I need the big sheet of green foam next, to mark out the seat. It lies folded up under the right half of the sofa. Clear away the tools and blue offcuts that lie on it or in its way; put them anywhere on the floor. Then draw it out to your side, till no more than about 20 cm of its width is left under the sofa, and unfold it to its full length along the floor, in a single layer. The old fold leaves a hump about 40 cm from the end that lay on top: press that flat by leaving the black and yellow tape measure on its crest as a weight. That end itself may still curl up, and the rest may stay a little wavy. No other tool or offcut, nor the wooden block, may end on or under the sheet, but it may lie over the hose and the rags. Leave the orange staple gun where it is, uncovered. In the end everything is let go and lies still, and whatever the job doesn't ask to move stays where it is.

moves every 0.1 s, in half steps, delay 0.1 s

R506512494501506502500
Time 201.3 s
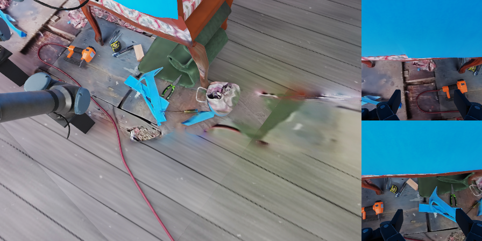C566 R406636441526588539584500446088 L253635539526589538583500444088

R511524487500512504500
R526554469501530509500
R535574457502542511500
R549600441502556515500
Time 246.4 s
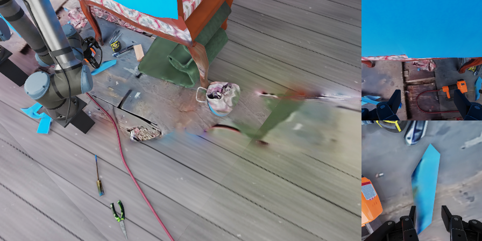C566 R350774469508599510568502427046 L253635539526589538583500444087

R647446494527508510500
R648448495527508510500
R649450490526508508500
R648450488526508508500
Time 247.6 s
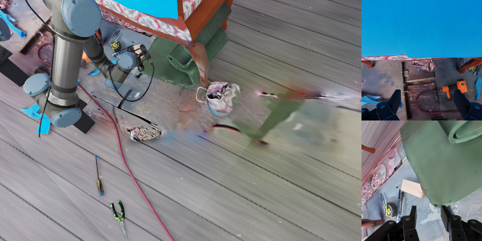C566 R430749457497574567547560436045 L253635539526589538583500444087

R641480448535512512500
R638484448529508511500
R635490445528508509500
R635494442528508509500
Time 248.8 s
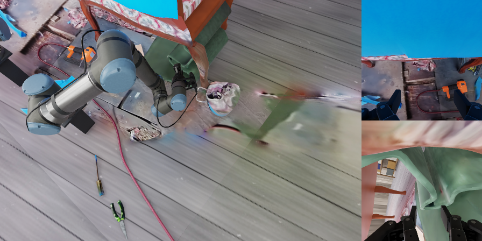C566 R488747443501536593528589465045 L253635539526589538583500444087

hold
hold
R498504508512500500500
R495508515523502503500
R493510525526502506500
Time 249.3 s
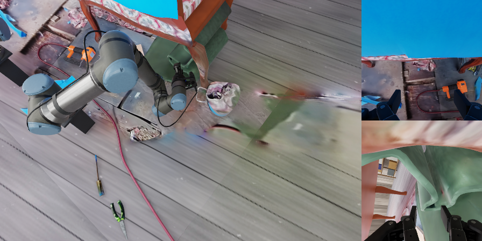C566 R488748444501533594528591468045 L253635539526589538583500444087

R494510529522502506500
R498510536513500502500
R499510538
R500508539
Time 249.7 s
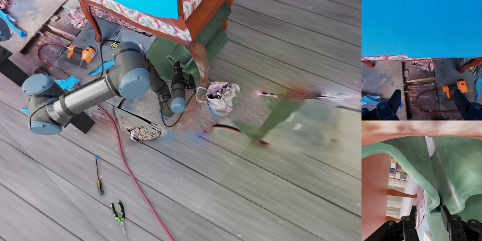C566 R487749450501521598525595479045 L253635539526589538583500444087

R500508539
R500508537
R501508534
R500506521500500500460
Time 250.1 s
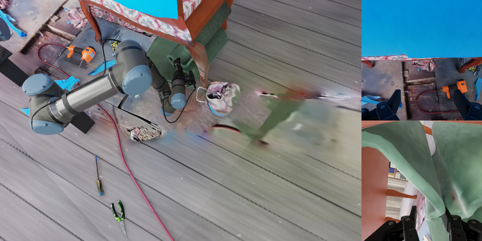C566 R487751457501521598525595480045 L253635539526589538583500444087

R499504510500500500460
R498502501500500500460
R500502500498500501473
R500500500500500500486
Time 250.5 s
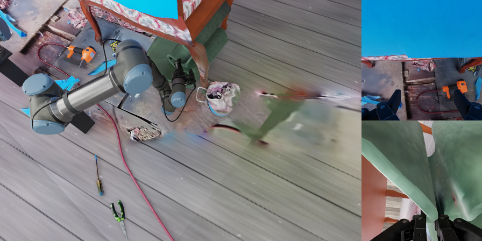C566 R487752458501521598525595479014 L253635539526589538583500444087

R500498500500500500487
R501496502500500500487
R501498502500500500488
hold
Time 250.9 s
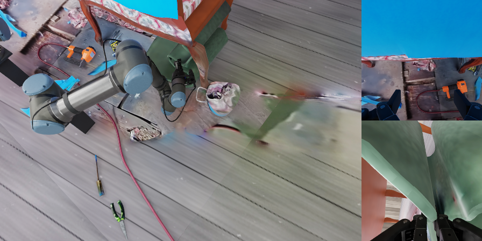C566 R487752458501521598525595479013 L253635539526589538583500444087

hold
hold
hold
R487498482
R474498464501500497490
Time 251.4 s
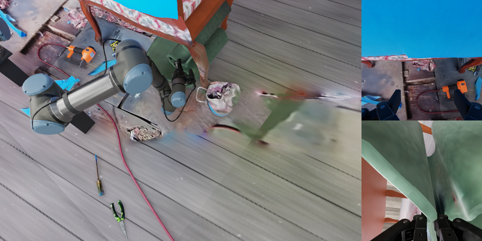C566 R487752458501521598525595479013 L253635539526589538583500444087

R462498443
R462496439502500496490
R459498438502500496490
R459498438
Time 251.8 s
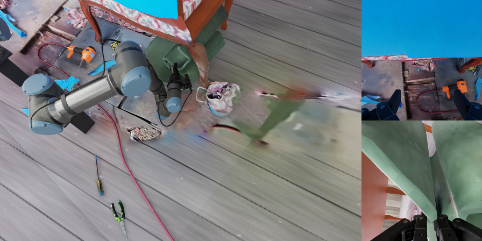C566 R481751449501520598527594480012 L253635539526589538583500444087

R454498429500500496490
R448498419
R443498413498500497490
R443498413498502497490
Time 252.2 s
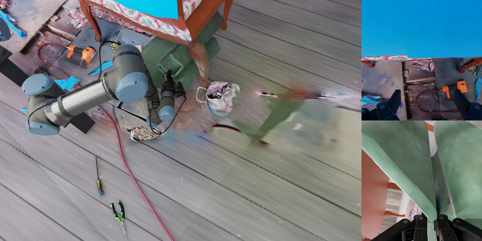C566 R472751437502520598529593480012 L253635539526589538583500444087

R440498412
R442500411498500497490
R442498411
R443498413496500498490
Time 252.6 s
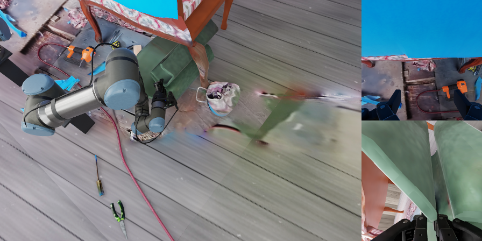C566 R462751421502522598532592479012 L253635539526589538583500444087

R441496414496502498490
R442496416497502495490
R444496415497500495490
R444496415496500493490
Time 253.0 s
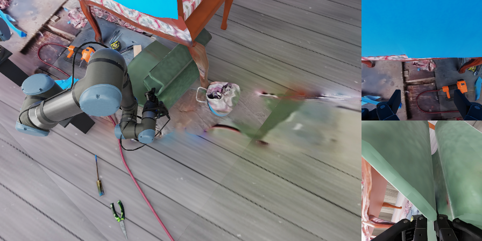C566 R451751405503524597534591477012 L253635539526589538583500444087

R441494414494500494490
R441496414494500494490
R440494412494500494490
R440496412496500493490
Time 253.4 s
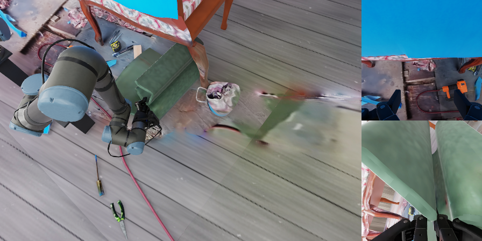C566 R441750390504527596538589474012 L253635539526589538583500444087

R442494416496506493490
R446496418496508493490
R448496422494516494490
R449496423494520494490
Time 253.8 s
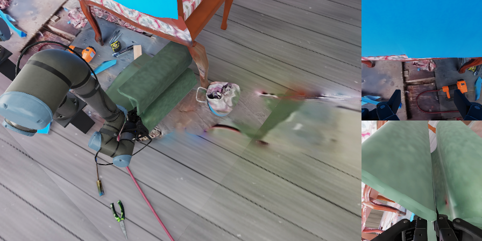C566 R431749375509529595541586470012 L253635539526589538583500444087

R451496427494524494490
R453494428494524494490
R462496443495518496490
R471498459496514498490
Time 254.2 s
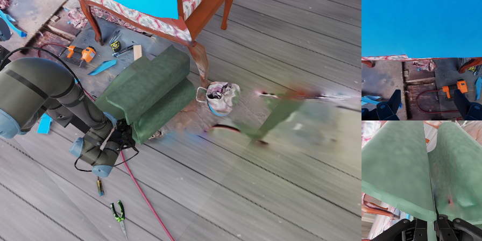C566 R423748361523532592540583461012 L253635539526589538583500444087

R486500480497506499490
R491500492
hold
R497502502
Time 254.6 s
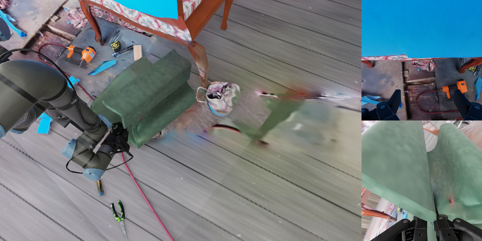C566 R421747357527533590540582458012 L253635539526589538583500444087

hold
hold
hold
hold
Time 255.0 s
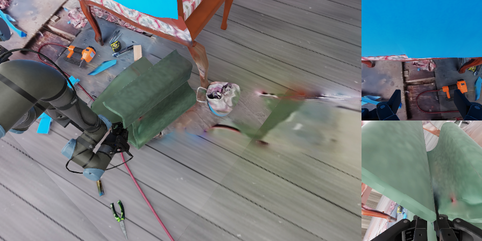C566 R421747357527533590539582458012 L253635539526589538583500444087

hold
hold
hold
hold
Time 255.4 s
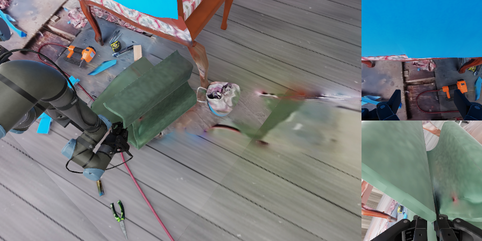C566 R420747357527533590539582458012 L253635539526589538583500444087

hold
hold
hold
hold
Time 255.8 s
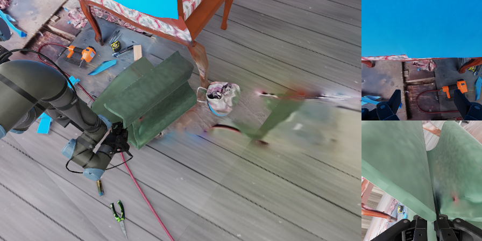C566 R420747357527533590539582458012 L253635539526589538583500444087

hold
hold
hold
hold
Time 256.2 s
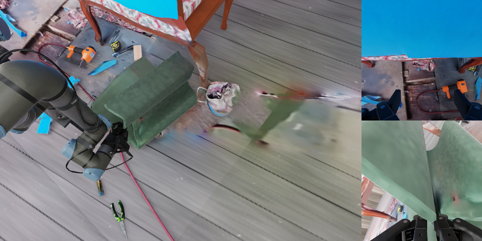C566 R420747357527533590539582458012 L253635539526589538583500444087

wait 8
R503498473500506500490
R507498448500512500490
R512496412500522500490
R515496401500524500490
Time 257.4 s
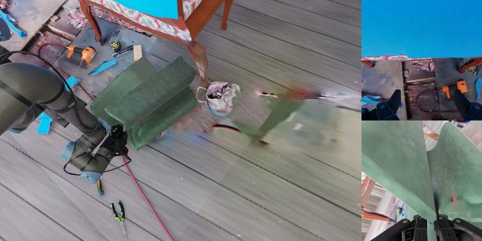C566 R421747352532533589537582457012 L253635539526589538583500444087

R522494390500524500490
R528494389500518500490
R537492388502514499490
R539490387503510501490
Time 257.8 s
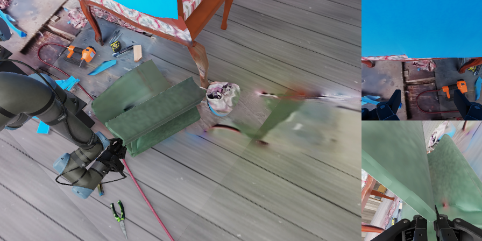C566 R425746332543533584530582452012 L253635539526589538583500444087

R543488390503508501490
R544488389503508501490
R544490389503510501490
R544490389504510502490
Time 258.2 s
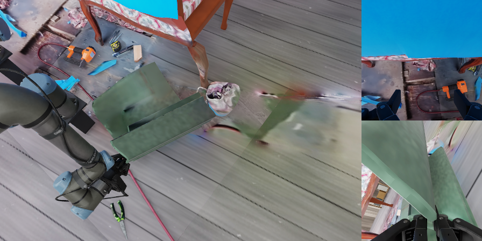C566 R433744312548531582527584452012 L253635539526589538583500444087

R544494389504510502490
R547500390503508501490
R545510393504506502490
R547514397506506506490
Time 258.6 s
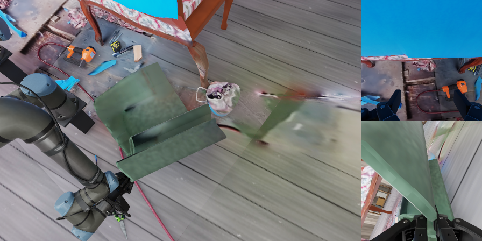C566 R441744292552530580523585453012 L253635539526589538583500444087

R543524403509504508490
R544532405512502509490
R545540409513500511490
R544546412513500511490
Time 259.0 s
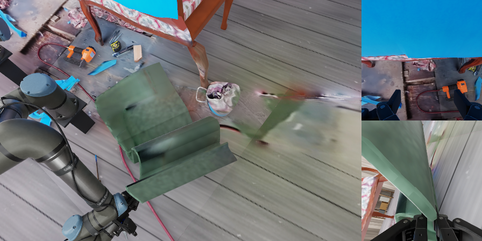C566 R449749274552528581518589458012 L253635539526589538583500444087

R541548416513500511490
R540548417513500511490
R537548423510502513490
R534550427505502513490
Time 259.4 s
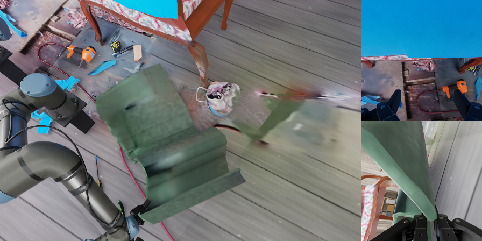C566 R457757259550525583512593465012 L253635539526589538583500444087

R533550430505502513490
R533550430506502515490
R526554441503502517490
R522560450496502516490
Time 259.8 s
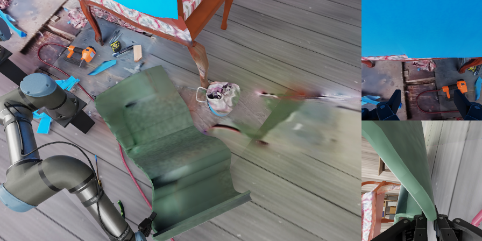C566 R464766247549526583503595468012 L253635539526589538583500444087

R512564472482502517490
R507566484472500519490
R502556499472500519490
R503544498476500514486
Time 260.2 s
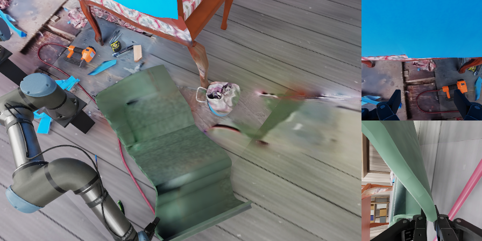C566 R465779242546541579492590458015 L253635539526589538583500444087

R501522502488500507521
R501506502495500503521
R502494499498500501520
R503496498500500500511
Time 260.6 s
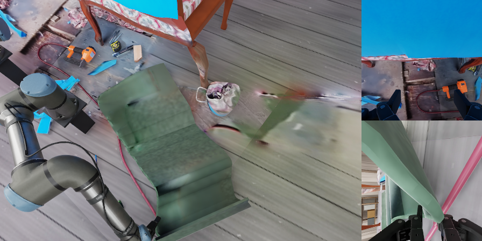C566 R465783242544549575487586451031 L253635539526589538583500444087

R503494498
R503494498
hold
hold
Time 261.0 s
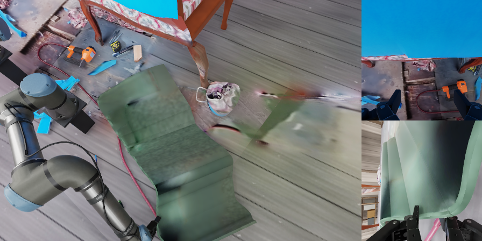C566 R466783242544549575487586451036 L253635539526589538583500444087

hold
hold
R491486480
R479472459
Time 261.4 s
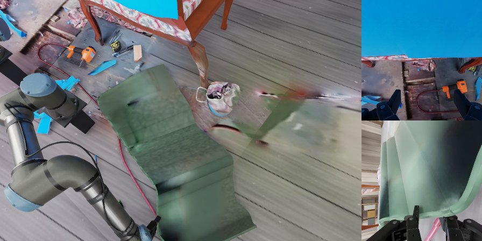C566 R466783241544549575487586451036 L253635539526589538583500444087

R456456447496500500540
R439452454491500501540
R431448489478502501540
R433446516466504501536
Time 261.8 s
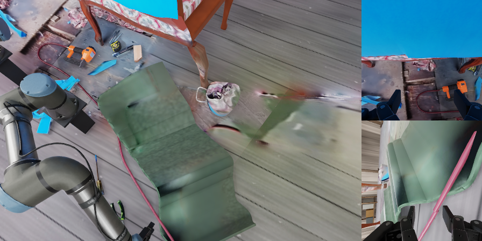C566 R458775234544552573487584448057 L253635539526589538583500444087

R425446546456504504523
R419442552454504504510
R425442566449504504500
R436444577447506505500
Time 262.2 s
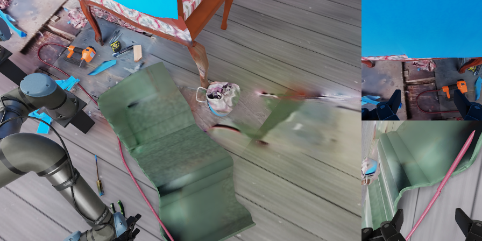C566 R445765241544570556485567427087 L253635539526589538583500444087

R458450596447506505500
R475456609451506503500
R508470629454504504500
R527478642454504504500
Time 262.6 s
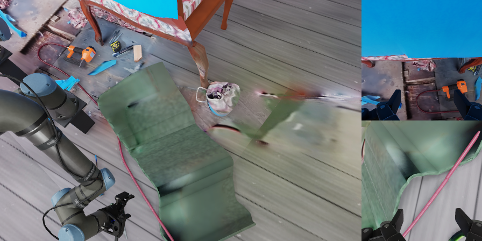C566 R438756259544585529480540410087 L253635539526589538583500444087

R537486652455504505500
R534486654455504503500
R529490654460502502500
R524492657464502502500
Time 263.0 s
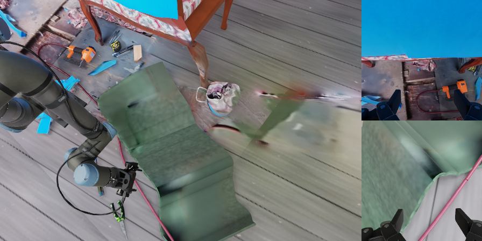C566 R444753287542591502478512403087 L253635539526589538583500444087

R518496658478486506500
R514498660491472508500
R511500662499464510500
R506500663500466512500
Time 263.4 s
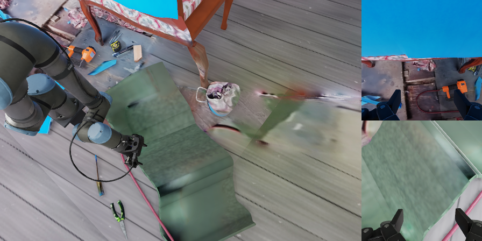C566 R447752316539592495488499401087 L253635539526589538583500444087

R504502662499466510500
R503502660499466510500
R496504662499468510500
R495502663499468510500
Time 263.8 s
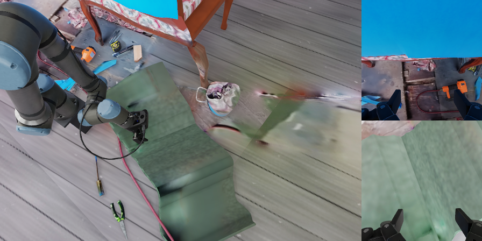C566 R448752346533594502510499401087 L253635539526589538583500444087

R486504663499468510500
R483504662499468510500
R475502660500466507500
R472502659501464502500
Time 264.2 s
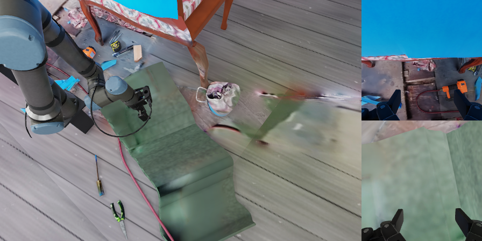C566 R446753376526596508530500405087 L253635539526589538583500444087

R465502659505460497500
R459502658508458493500
R450504654509456492500
R446504654508456491500
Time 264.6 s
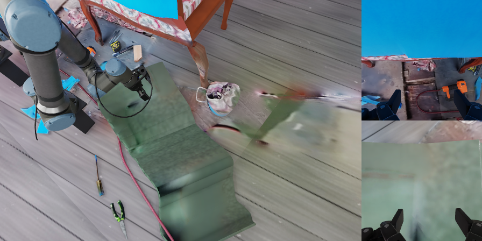C566 R440753406525595518553502415087 L253635539526589538583500444087

R440504652508456491500
R437504650508456491500
R430506647508456491500
R426506644508454491500
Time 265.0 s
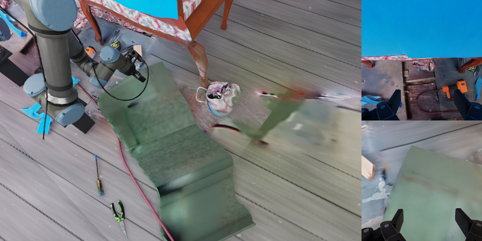C566 R429753434524592531575503434087 L253635539526589538583500444087

R421510643510454490500
R416512639510452490500
R408518629512458493500
R407518623513462495500
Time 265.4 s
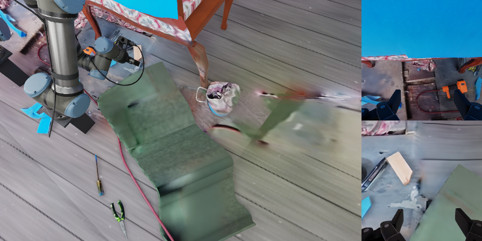C566 R414754460519588543591501459087 L253635539526589538583500444087

R399524614514466496500
R395526607514464496500
R387530600515464498500
R385530597515464498500
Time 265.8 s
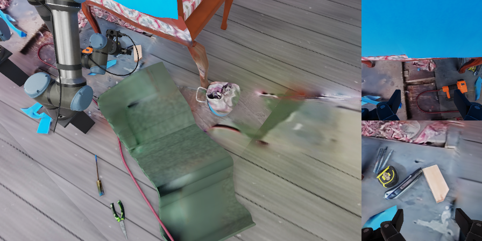C566 R396758481510583555598501481087 L253635539526589538583500444087

R388538595517464497500
R396542592517462497500
R430556582511476498500
R457564573503490498500
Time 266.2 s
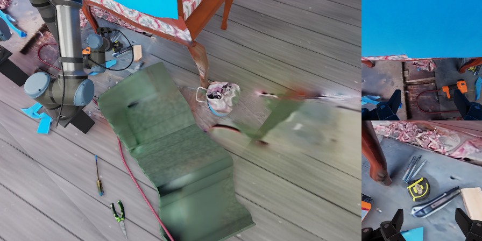C566 R376765499497577564600501504087 L253635539526589538583500444087

R484560553
R493548539
R500526516
R500512504
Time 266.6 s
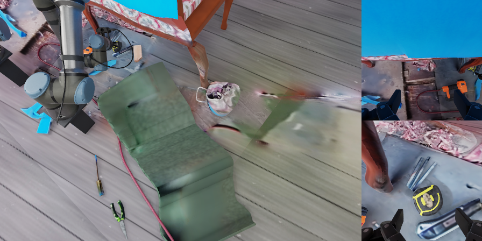C566 R372774509496576565600500506087 L253635539526589538583500444087

R502504496
R502504496
R502502499
hold
R501510506
R501520513
R501526518
